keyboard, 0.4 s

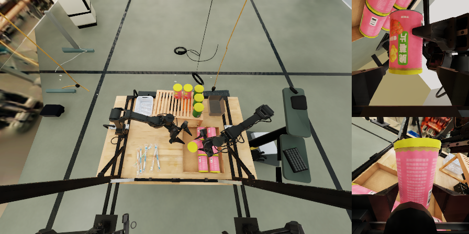R 141 848 165, -81 59 -6, -28 -29 91, 68. L 66 797 191, 79 22 -56, 56 -64 53, 79. Camera 1014, -1 91 41, 100 1 0

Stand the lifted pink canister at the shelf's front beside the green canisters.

R> x10 L> f3 s5
